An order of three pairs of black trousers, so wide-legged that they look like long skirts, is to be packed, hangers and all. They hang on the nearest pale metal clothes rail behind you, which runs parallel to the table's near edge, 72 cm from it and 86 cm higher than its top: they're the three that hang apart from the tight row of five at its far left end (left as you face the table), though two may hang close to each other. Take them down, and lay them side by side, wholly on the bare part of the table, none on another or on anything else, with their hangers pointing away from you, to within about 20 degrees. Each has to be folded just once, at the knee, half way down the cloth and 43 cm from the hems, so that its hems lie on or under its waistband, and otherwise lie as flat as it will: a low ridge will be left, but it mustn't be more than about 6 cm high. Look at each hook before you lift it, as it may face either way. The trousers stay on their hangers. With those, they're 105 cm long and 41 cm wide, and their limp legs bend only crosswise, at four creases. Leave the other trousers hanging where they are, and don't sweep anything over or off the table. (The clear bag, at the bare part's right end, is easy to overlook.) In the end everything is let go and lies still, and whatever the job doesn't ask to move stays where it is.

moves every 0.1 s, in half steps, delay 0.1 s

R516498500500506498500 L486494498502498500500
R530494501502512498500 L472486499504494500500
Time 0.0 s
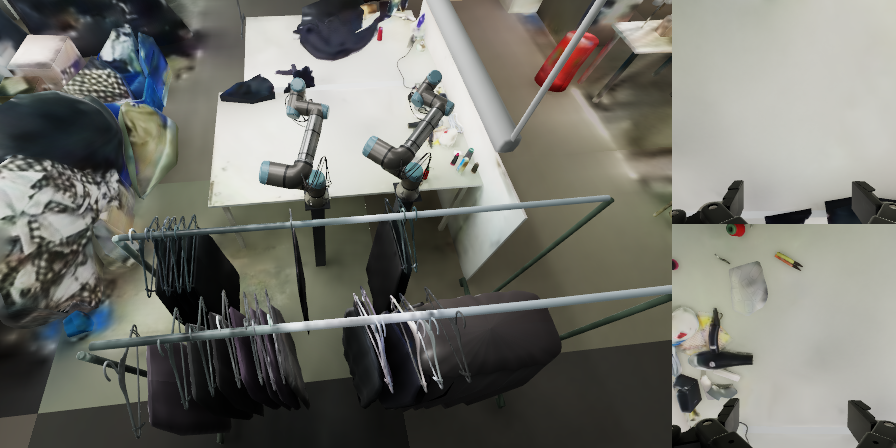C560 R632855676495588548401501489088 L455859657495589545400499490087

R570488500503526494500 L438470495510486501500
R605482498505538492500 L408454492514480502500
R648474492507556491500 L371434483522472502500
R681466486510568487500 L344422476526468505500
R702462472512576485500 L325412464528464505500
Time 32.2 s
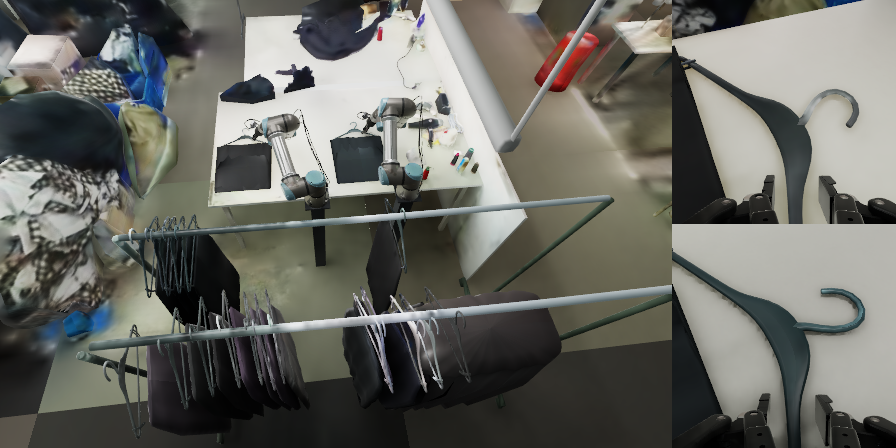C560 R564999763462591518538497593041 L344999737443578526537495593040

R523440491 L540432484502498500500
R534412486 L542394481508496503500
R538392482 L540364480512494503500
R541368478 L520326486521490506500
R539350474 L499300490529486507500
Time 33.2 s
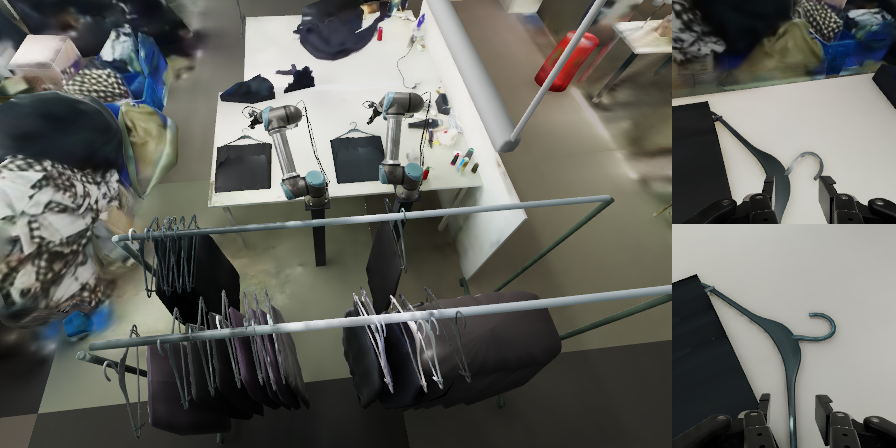C560 R573970757462591518538497593041 L346960734437569534528479594040

R514386479 L436240465553476512500
R510424487 L437242453553476512500
R507452493 L438242443555476512500
R504472496 L439244431555474512500
R502484498 L440248421555474512500
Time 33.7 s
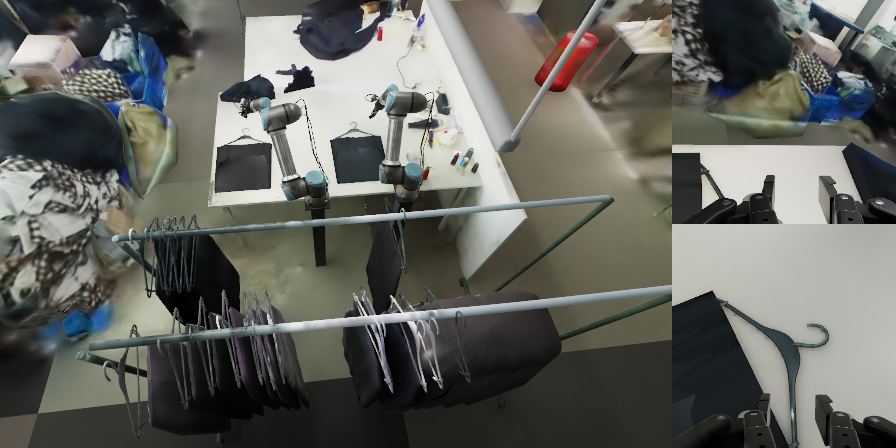C560 R575955754462591518538497593041 L337923728428555543518456588040

R502490498 L444252407555474512505
R502492500 L447254397555474512505
R502494500 L450258386557476512505
L453262378557476512505
L459268367557476512500
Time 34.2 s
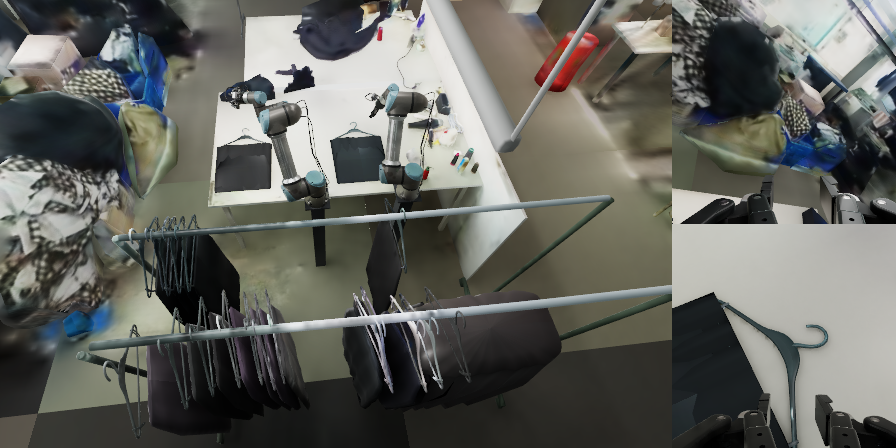C560 R575954754462591518538497593041 L328887715419538545511434574043

L462272359557476514500
L467278349557476514500
L470282342559476515500
L475290332559476515500
L479294325559476515500
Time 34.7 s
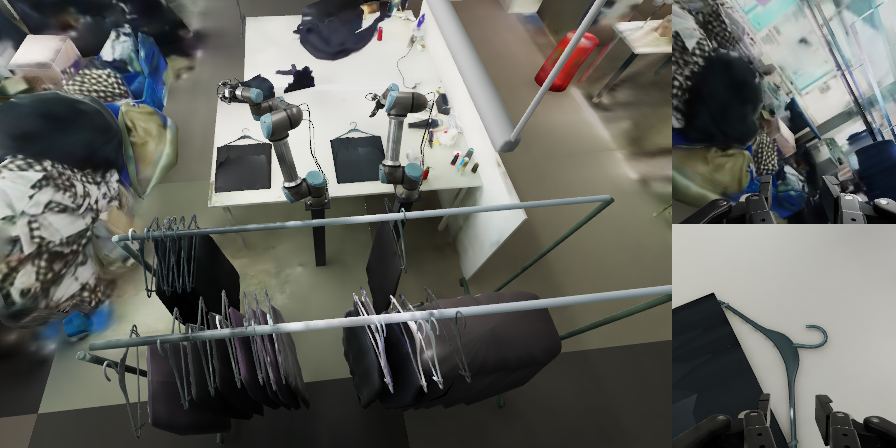C560 R575953754462591519538497593041 L322854695412519543508416554045

L486302317559478517500
L491306312559478517500
L498314305558478519500
L502318299560478519500
L511326292560478521500
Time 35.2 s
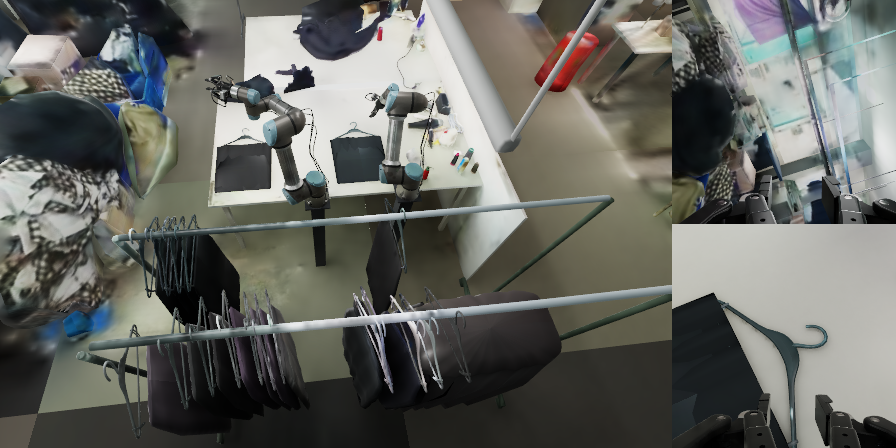C560 R575953754462591519538497593041 L320825668406500535510404528045

L516332286560478521500
L525340281560478523500
L533348278560480523500
L541356275560480525500
L548362272559480527500
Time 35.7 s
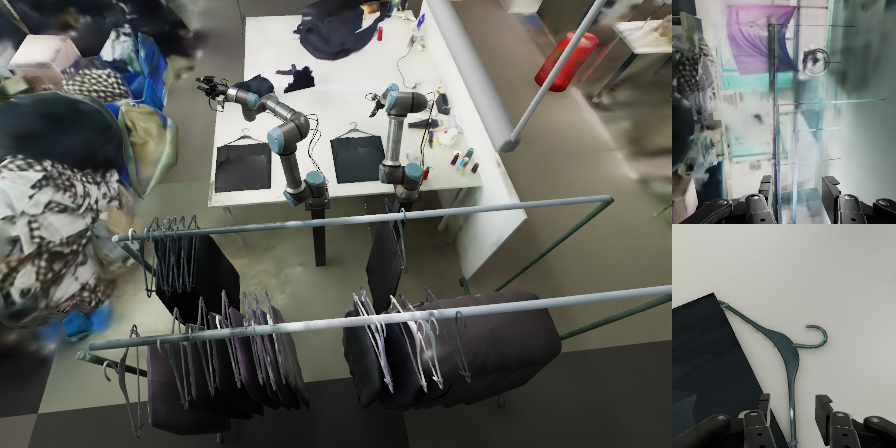C560 R575953754462591519538497593041 L322798633404480520520402497045

L556370269559480529500
L564378268559480529500
L573386267559482531500
L581394266559482531500
L591402265556482535500
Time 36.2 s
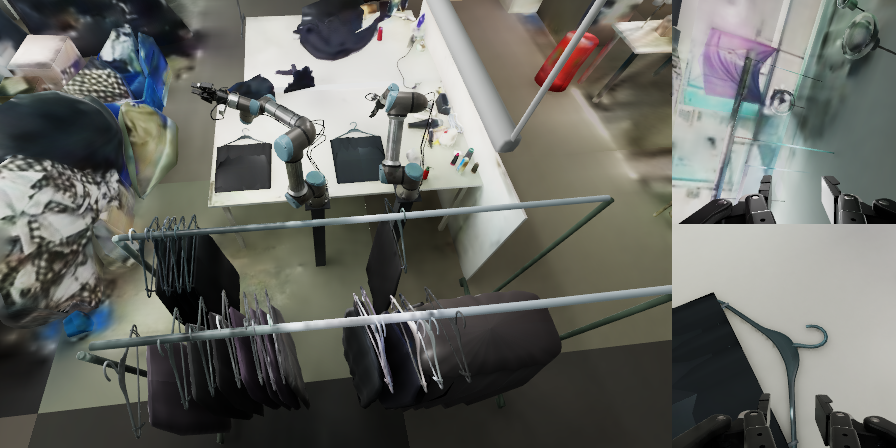C560 R575953754462591518538497593041 L331780599407463501535411471045

L597408265556482535500
L607416266556482539500
L615424267556482539500
L624432270556482542500
L632440271555482544500
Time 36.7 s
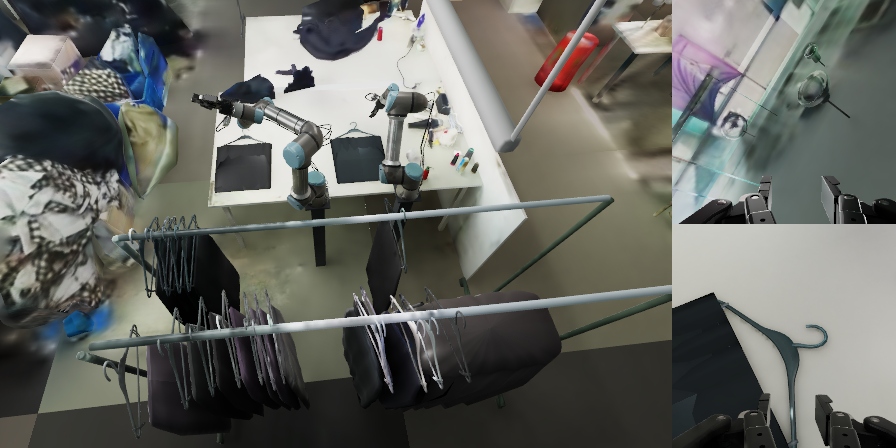C560 R575953754462591518538497593041 L345767565416449480554431452045

L644450277553484546500
L652458280553484548500
L663468287551484550500
L670474292550484554500
L680484299548484556500
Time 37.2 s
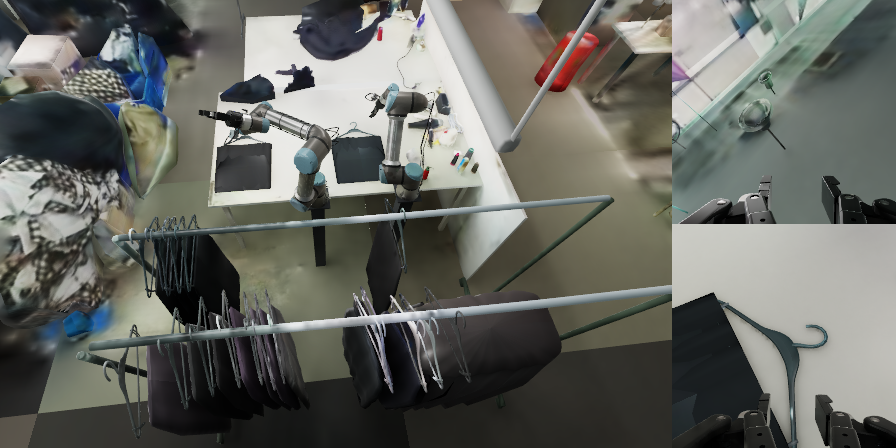C560 R575953754462591518538497593041 L364761535431440460570457443045

L685490303546482559500
L694500313543482561500
L701508319541482565500
L708518330539482567500
L715524339536482571500
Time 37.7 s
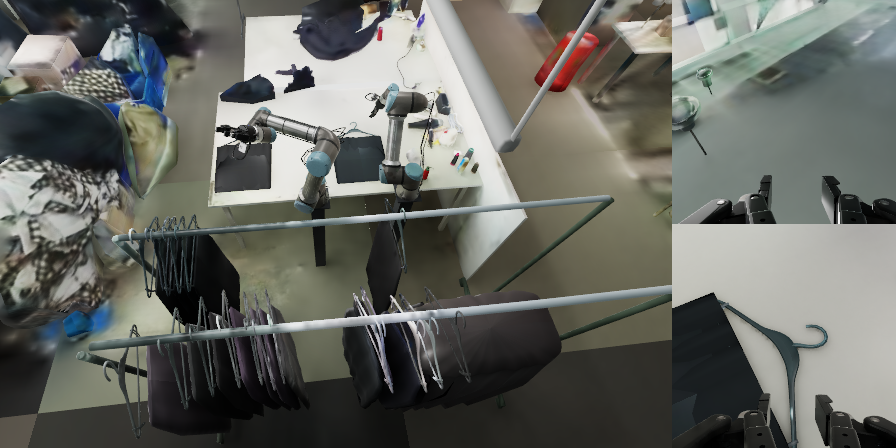C560 R575953754462591518538497593041 L394760503457435438583498445045

L722534352532482574500
L727540360530482576500
L732550373525482579500
L736556384521480581500
L741566396515480584500
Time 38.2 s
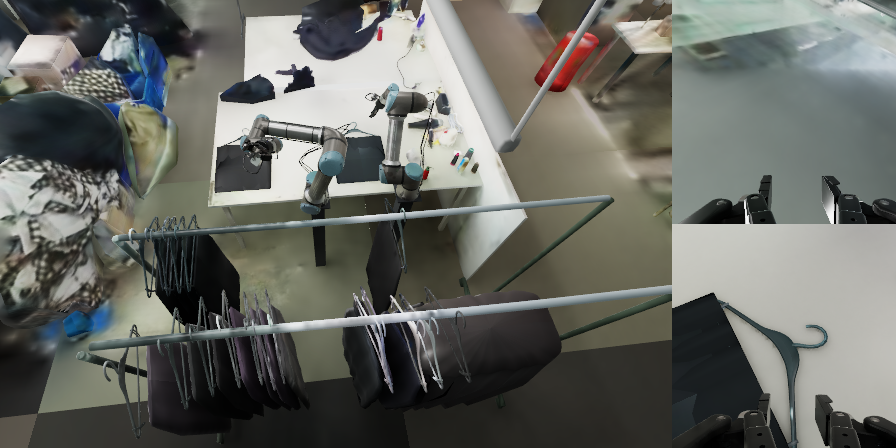C560 R575953754462591519538497593041 L427765481489436424581538456045

L744572407510478586500
L745580419504476589500
L745586431498474590500
L744594441490472589500
L743600451484470589500
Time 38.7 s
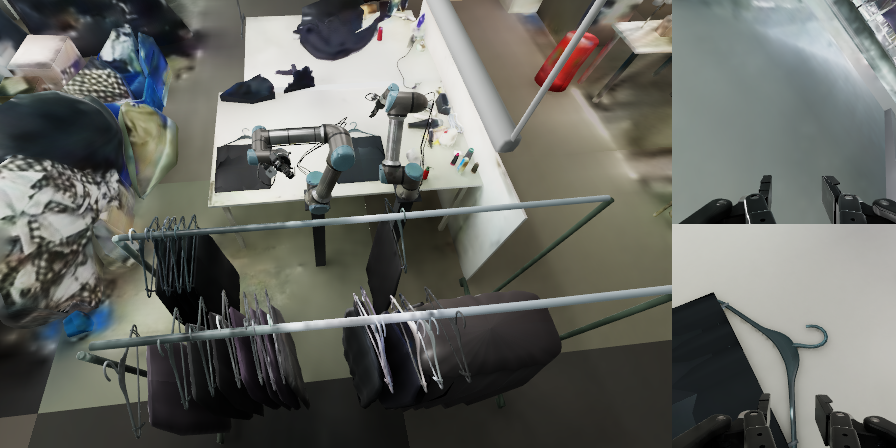C560 R575953754462591518538497593041 L459775468523441422563570466045

L744606457476468586500
L742610463473466583500
L741614467467462577500
L739618470466460573500
L739620472465458564500
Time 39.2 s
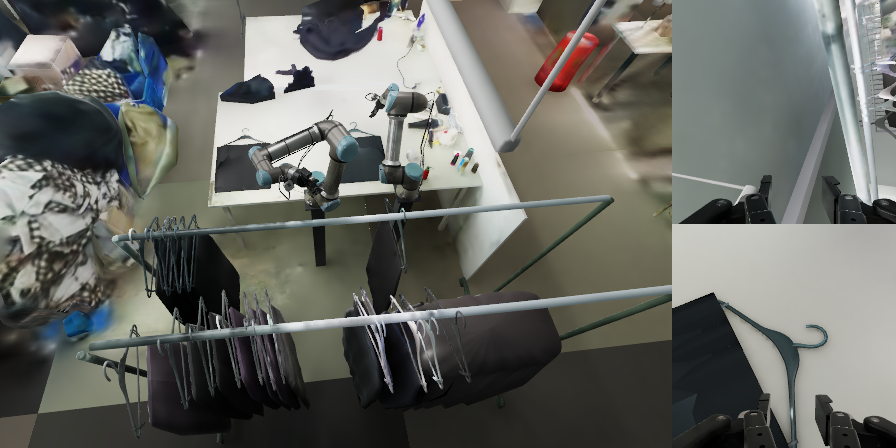C560 R575953754462591518538497593041 L495791461559452435534588466045

L737624472465456556500
L736626474468456549505
L734628476473454543505
L722624481478456536505
L709618485483458530505
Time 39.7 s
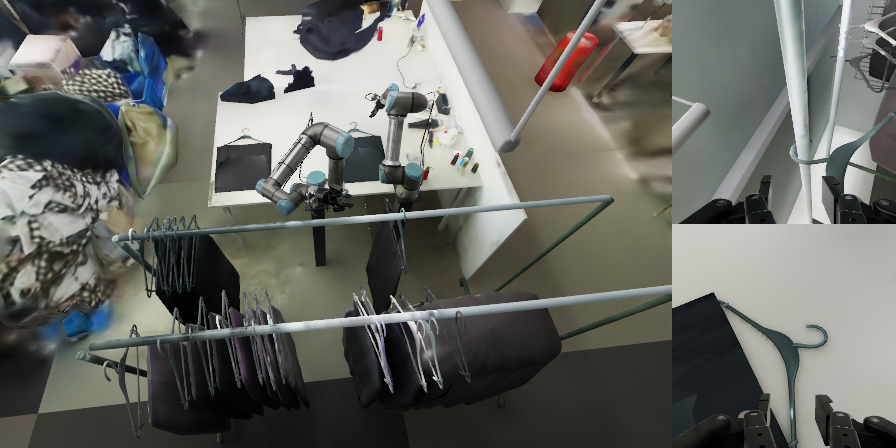C560 R575953754462591518538497593041 L530810456583464458517589457046

L672598489489466523500
L640580494492472517500
L595554499497482512500
L558534501497488508500
L532518502500494504500
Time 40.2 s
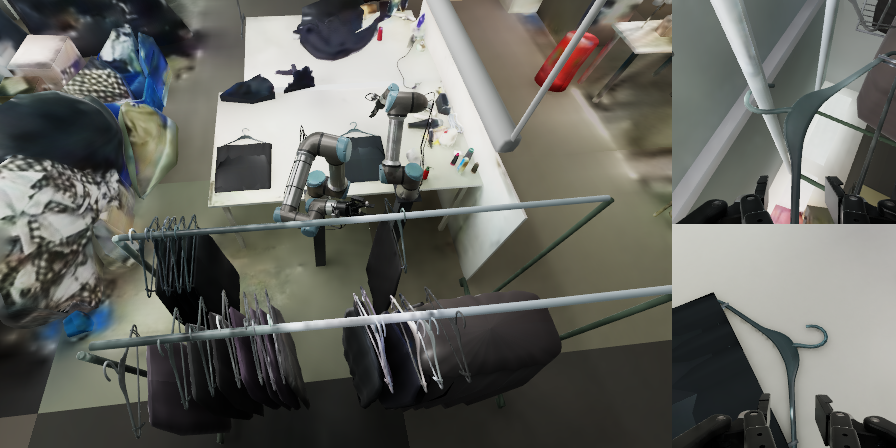C560 R575953754462591518538497593041 L555824454593473475514588455050

L516508500
L508502501
hold
hold
hold
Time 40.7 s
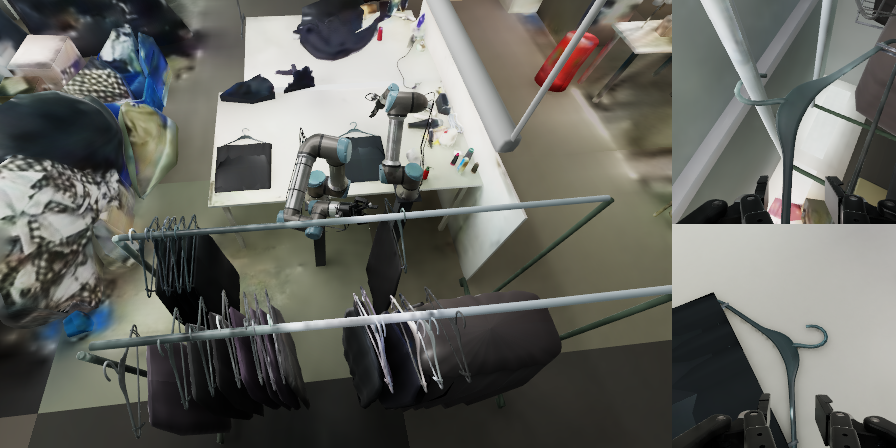C560 R575953754462591518538497593041 L557825455594473477514588455050

hold
hold
L513494495
L527490493
L558484486
L583478481
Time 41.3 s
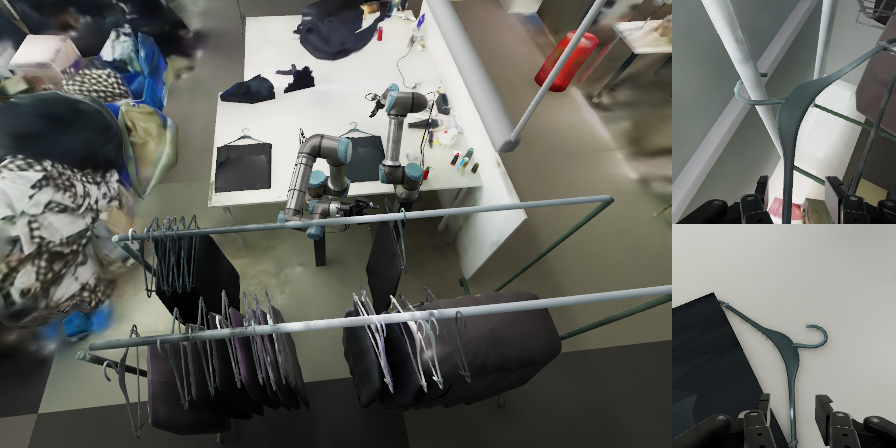C560 R575953754462591518538497593041 L559825454594473477514588455050

L597474477500500500493
L605474476500500500493
L599476475500500500491
L593478476
L577482480500500500493
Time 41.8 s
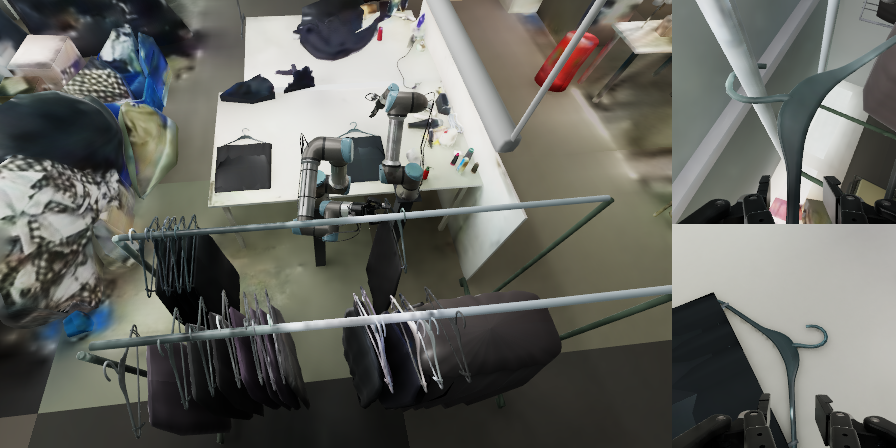C560 R575953754462591518538497593041 L572820451594473477514588454045

L564486483
L544490489500500500460
L527494491500500500460
L515498496500500500460
L506498497500500500460
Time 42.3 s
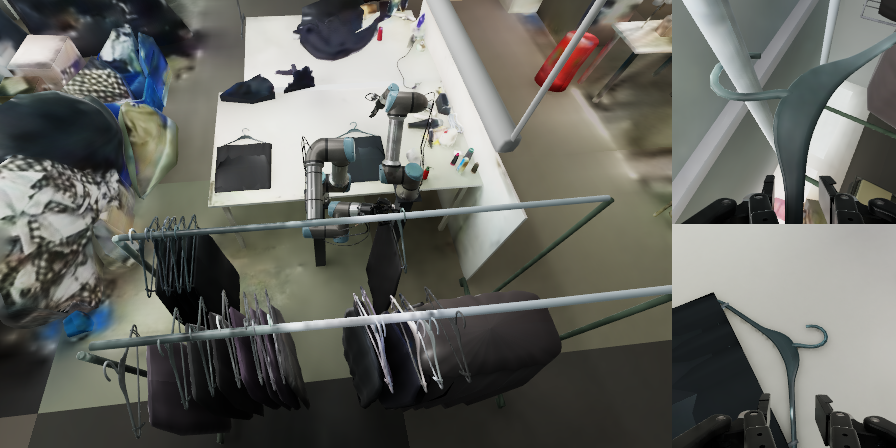C560 R575953754462591518538497593041 L581818449594473477514588454036

L502500498500500500468
L500500498500500500482
L500500500500500500483
L500500500500500500483
L500500500500500500483
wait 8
L500498500
L500496500
L500488502
L500482504
L499474508
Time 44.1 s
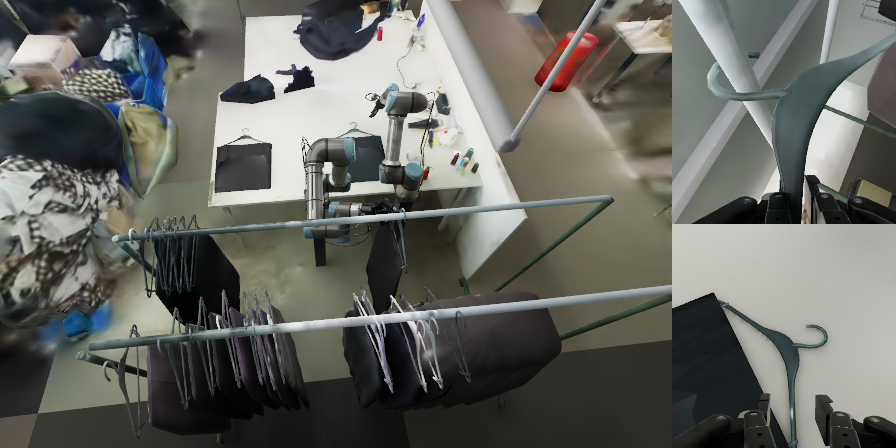C560 R575953754462591518538497593041 L582818449594473477514588455016

L498466514
L498460522
L497456528
L491458541
L488460553
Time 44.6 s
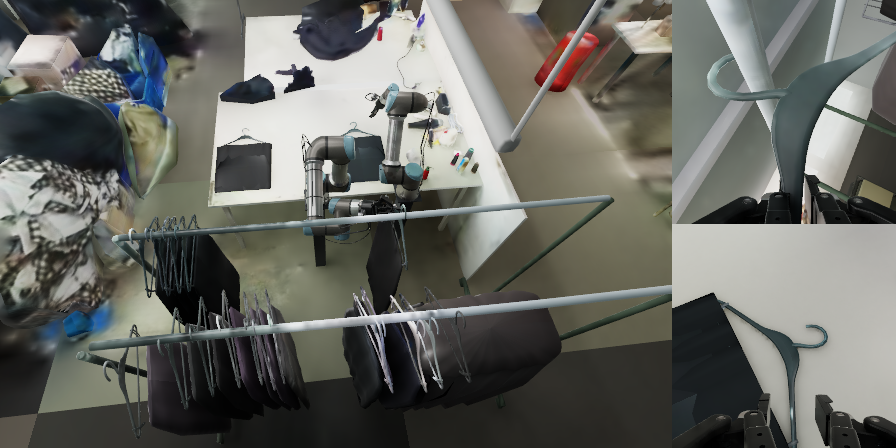C560 R575953754462591518538497593041 L581813451594473477514588455016

L475468564500506500490
L462476572500510500490
L432484569500520500490
L406488566500528500490
L368492550500540500490
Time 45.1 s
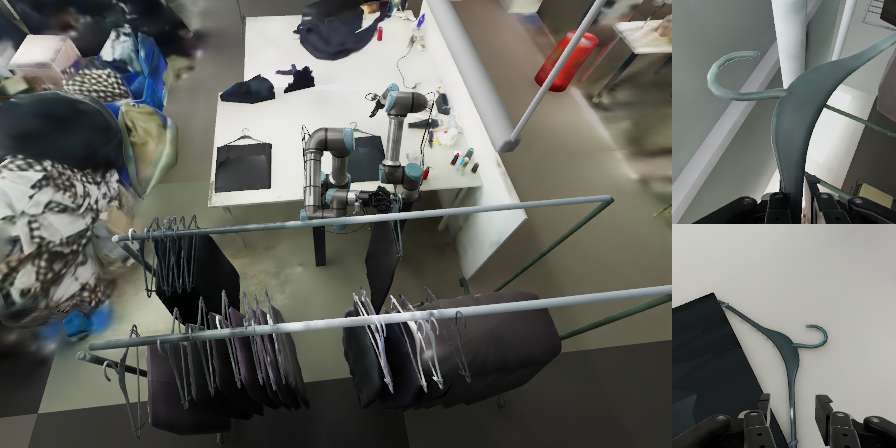C560 R575953754462591518538497593041 L577809460593473474512588454016

L339496534500550500490
L313496513500560500490
L297496499500568500490
L291494483500574500490
L288490472500578500490
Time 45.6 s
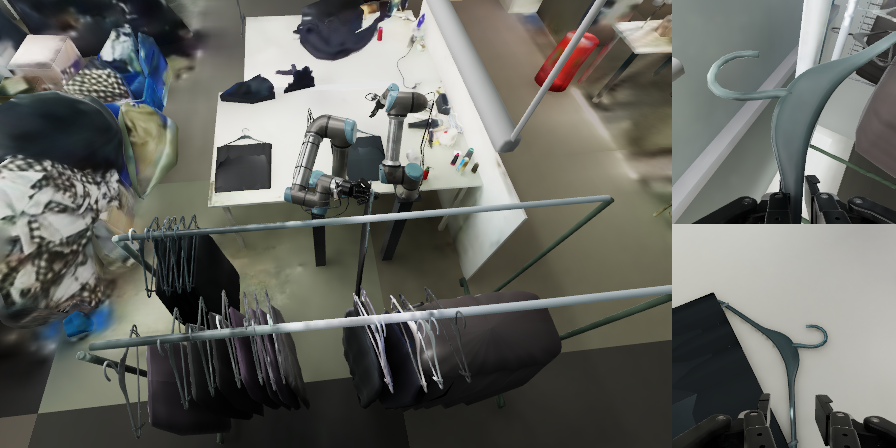C560 R575953754462591518538497593041 L549807463580473447498588452016

L287486464500580500490
L285482458500582500490
L283476460500582500490
L281470461500582500490
L276464469500582500490
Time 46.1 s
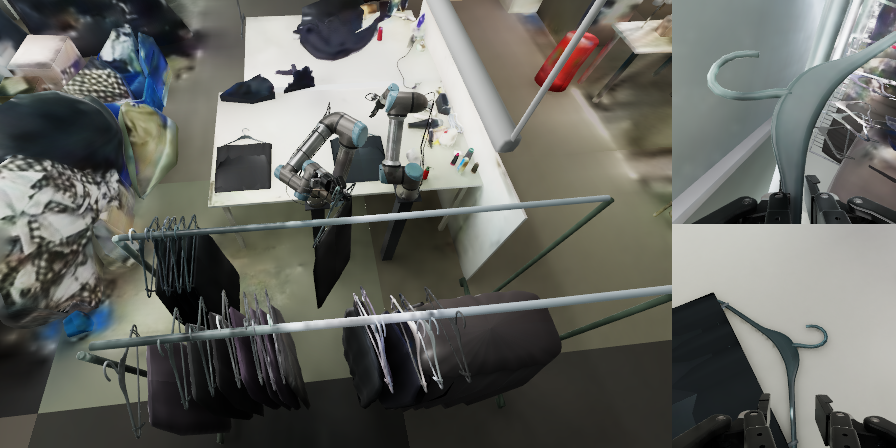C560 R575953754462591518538497593041 L520804458555473421481588456016

L273458477500582500490
L270452484502582500490
L268448490502582500490
L269444498502582500490
L268442506500582500490
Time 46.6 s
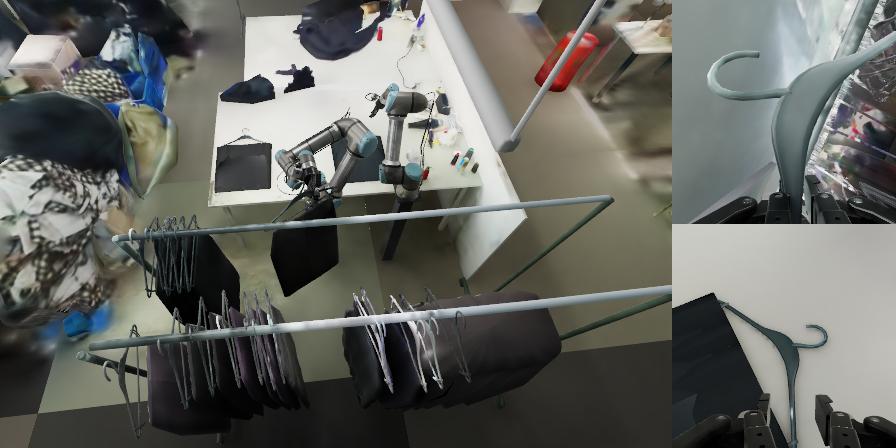C560 R575953754462591518538497593041 L482797454513473405463588470016

L272438521500582500490
L277436535500582500490
L283434554500582500490
L289432571502582500490
L295430590502582500490
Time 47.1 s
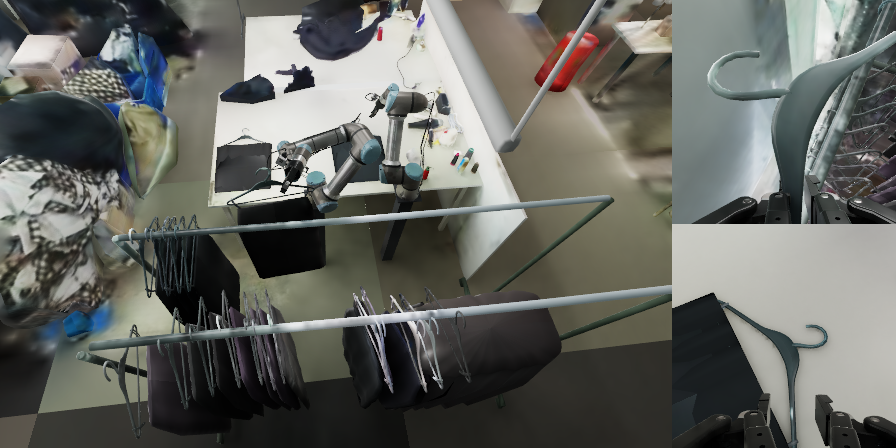C560 R575953754462591518538497593041 L448787458472473408454588488016

L301428604502582500490
L308426617502582500490
L313426626500582502490
L323428639500582502490
L330430650500580502490
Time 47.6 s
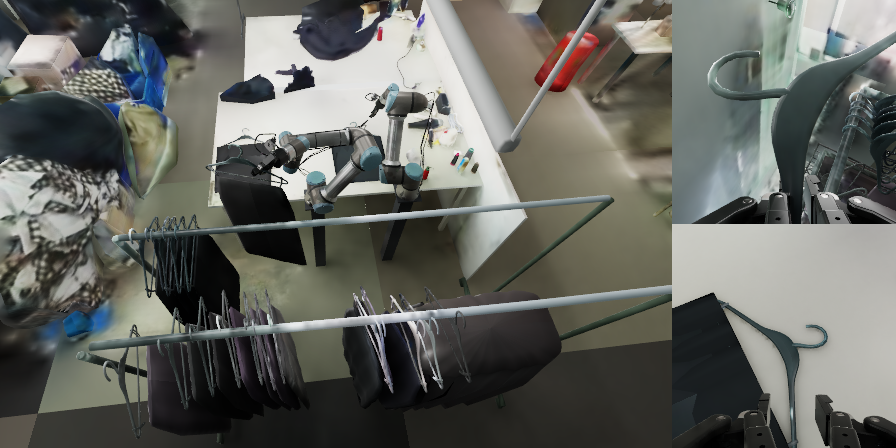C560 R575953754462591518538497593041 L421777472439473425453588506016

L340434667500580500490
L351438680500580500490
L363442696500580500490
L372444705500580500490
L385448715500578500490
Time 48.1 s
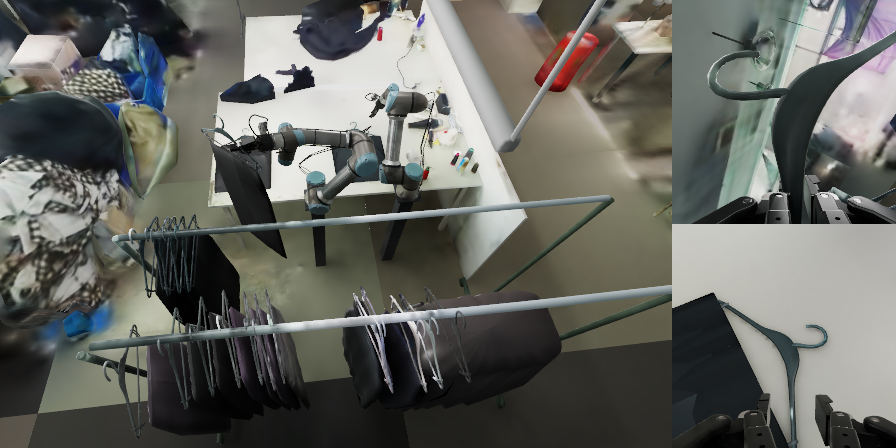C560 R575953754462591518538497593041 L397768497414473456460588525016

L395450722500578500490
L410456729500576500490
L424458733500574500490
L443464739500572500490
L459468743500572500490
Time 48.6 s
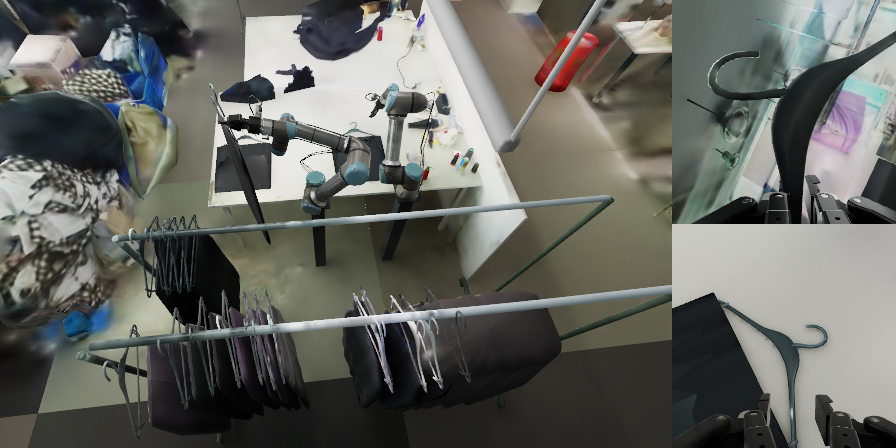C560 R575953754462591518538497593041 L381760530404473494473588539016

L474472749500570500490
L486474750500570500490
L498476751502568500490
L508478750500568500490
L518482750500566500490
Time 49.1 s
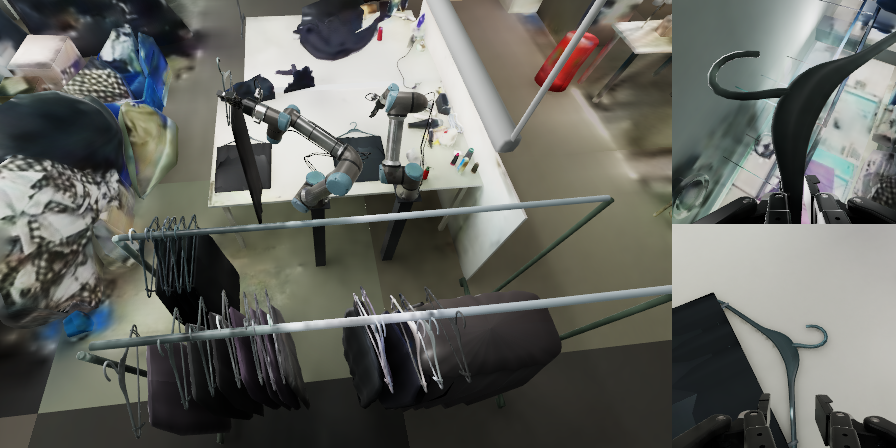C560 R575953754462591519538497593041 L376756567408473529489588546016

L528484749500566500490
L543486748500564500490
L553488747500564500490
L565488745502562500490
L573490742502562500490
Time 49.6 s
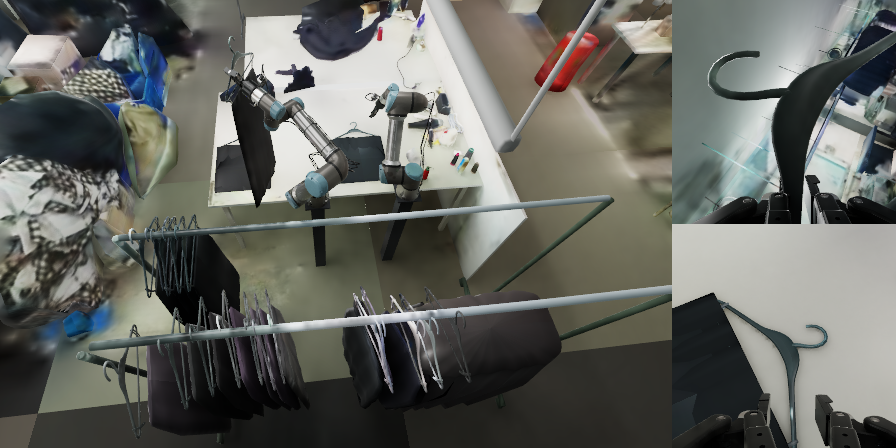C560 R575953754462591519538497593041 L381754609425474561506588546016

L578492740502562500490
L582494739502562500490
L584494739502564500490
L586496737502564500490
L588500737500566500490
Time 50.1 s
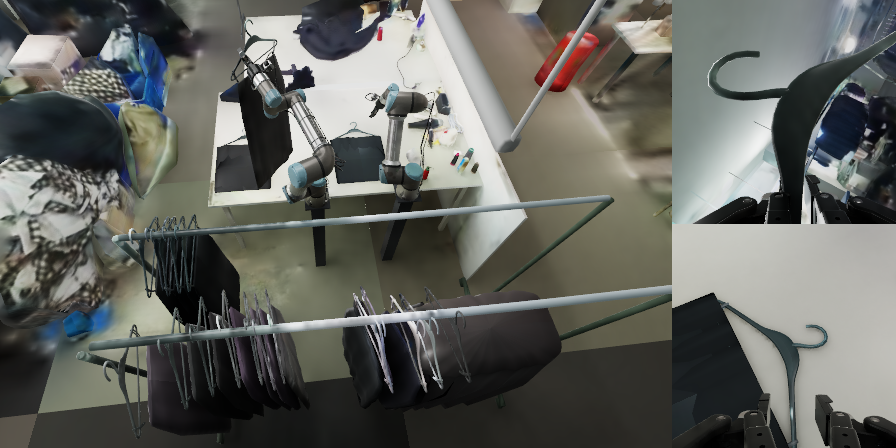C560 R575953754462591519538497593041 L391754642446474580520588543016

L588502735500566500490
L588508733500566500490
L588514733502566500490
L585524731502566500490
L583532731502566500490
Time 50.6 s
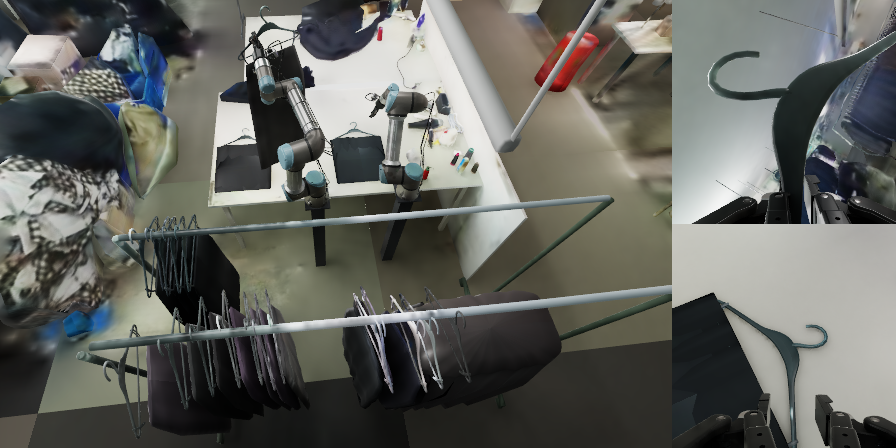C560 R575953754462591519538497593041 L404754677476474593533588533016

L575542726502562500490
L571550723500558500490
L562556714500552500490
L555560707500546500490
L545560692502538500490
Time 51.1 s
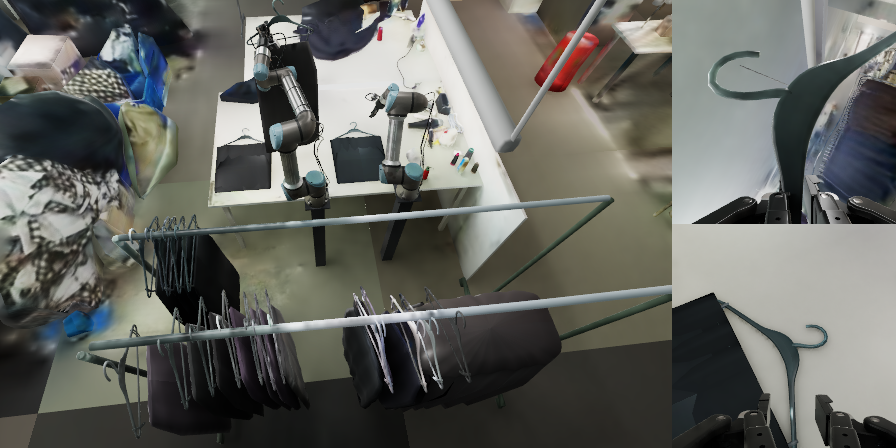C560 R575953754462591519538497593041 L415761712506474596542588521016

L536558677502530500490
L525550652502522500490
L520544629502516500490
L513534598500510500490
L510524574500508500490
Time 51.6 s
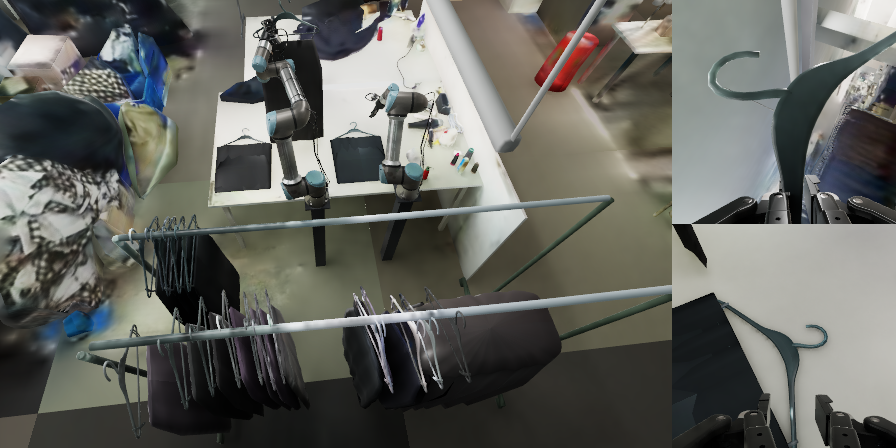C560 R575953754462591519538497593041 L420769737521474594545588515016

L507516547
L503508528
L502506516
L501502508
L500502504
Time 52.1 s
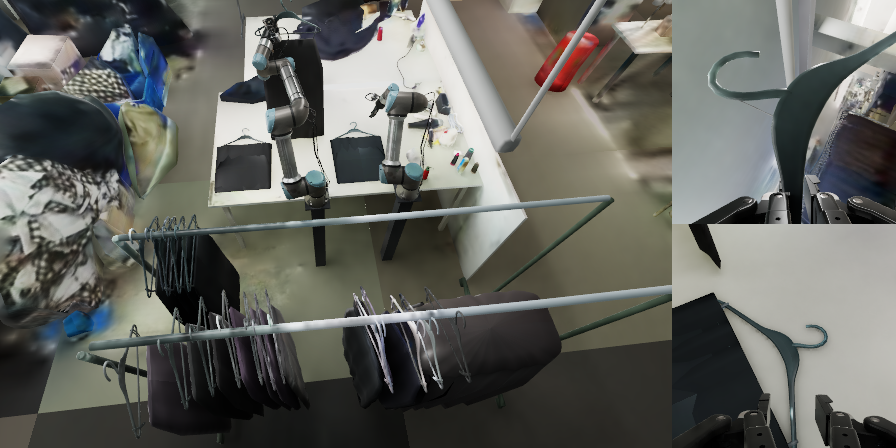C560 R575953754462591519538497593041 L421771745523474594545588514016

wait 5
L501504492
L502510484500502498490
L507520458500504496490
L510526433500506496490
L513530399496508496490
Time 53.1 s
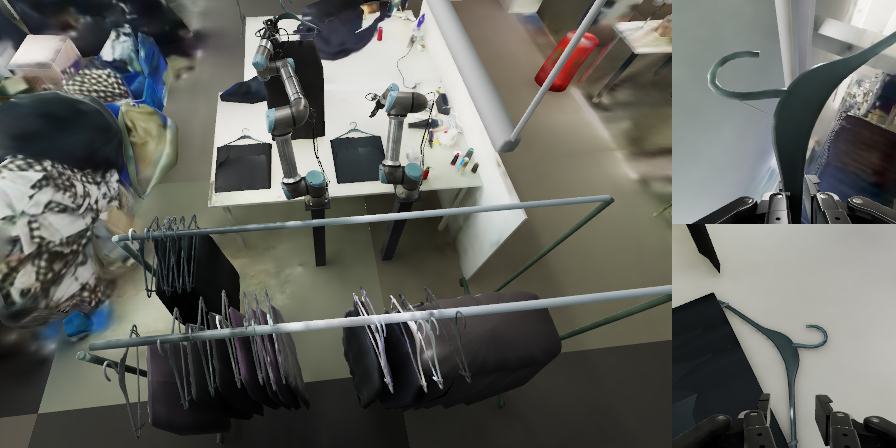C560 R575953754462591519538497593041 L421774743524474594547588512016

L516532375494508495490
L519534353488506497490
L520536339484504496490
L521550333478502498490
L521562329472500497490
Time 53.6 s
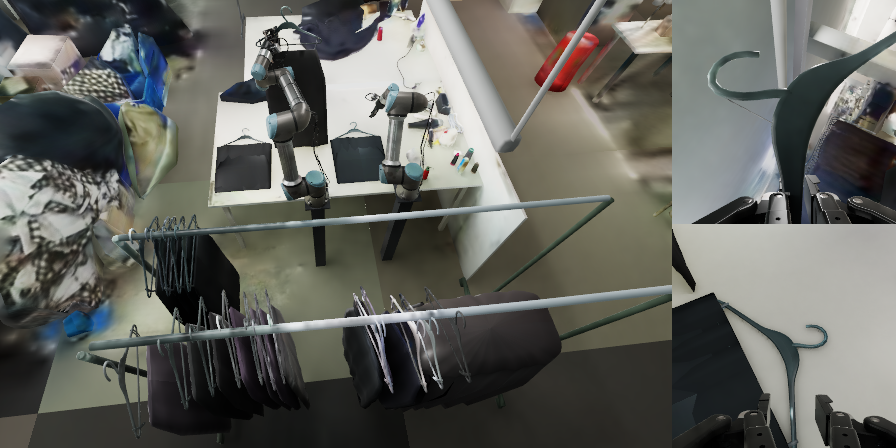C560 R575953754462591519538497593041 L423778726526477594549587507016

L520590337466500496490
L520608343462500496490
L518630355462500496490
L517648365464500496490
L516662377466500496490
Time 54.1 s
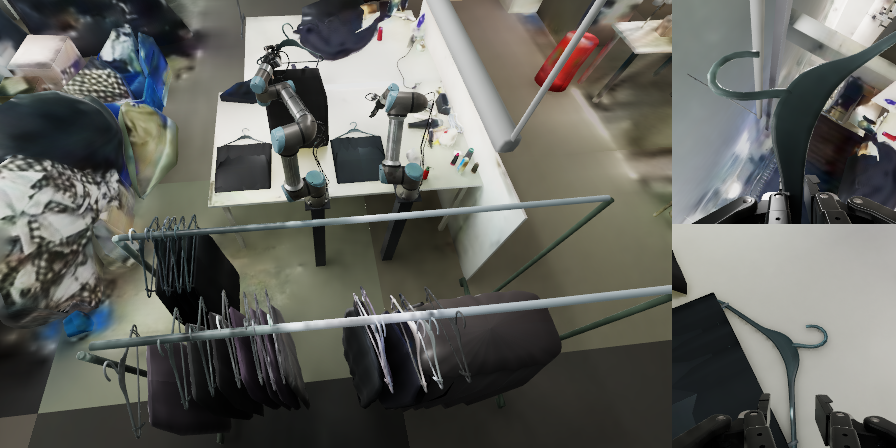C560 R575953754462591519538497593041 L426793700526495596551586491016

L515672385468500496490
L514680393470500497490
L513684401472500497490
L512688409476500497490
L512692415478500498490
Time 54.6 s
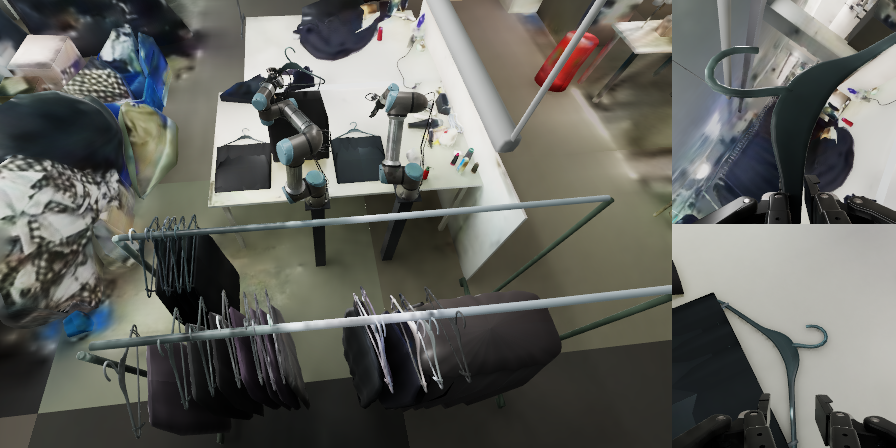C560 R575953754462591519538497593041 L428817685526509596552583479016

L511694421482500498490
L510694425484500498490
L510694429484500498490
L510696431484500498490
L509700441484500498490
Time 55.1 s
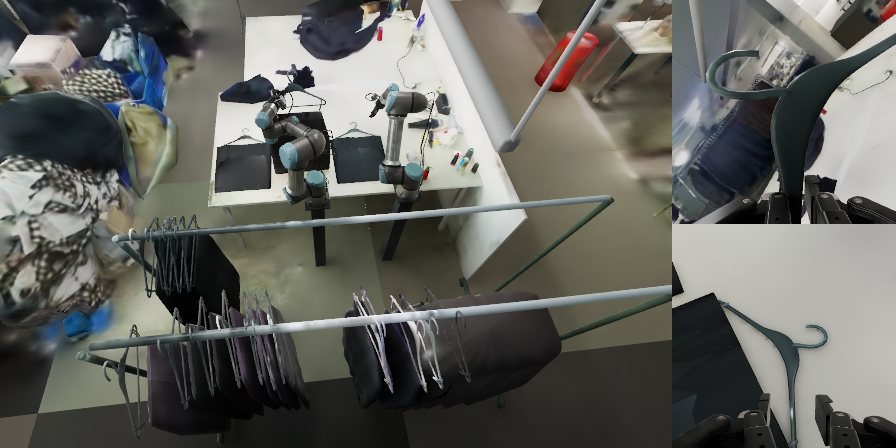C560 R575953754462591519538497593041 L429846674526518595553579470016

L508700449484500498490
L506700466484500498490
L504698482482500498490
L500686516480500498490
L497676544478500498490
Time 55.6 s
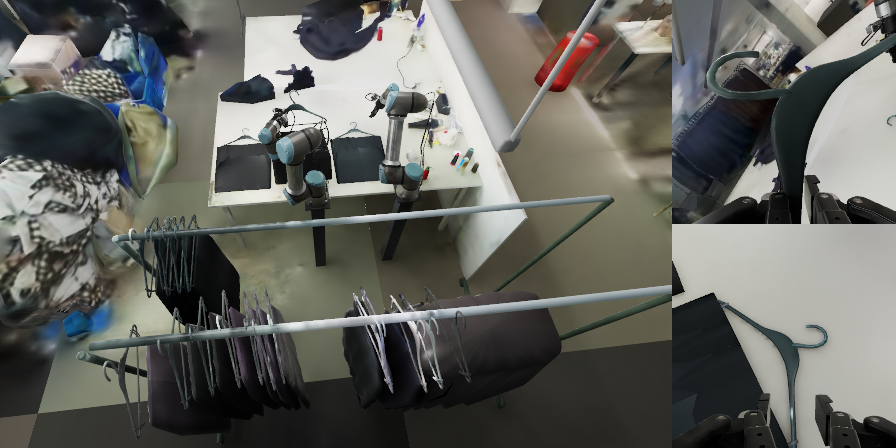C560 R575953754462591519538497593041 L430879668527527593554575463016

L493654584474500497490
L489638615472500499490
L486622641470500499490
L482610659468500498490
L483612665466500496490
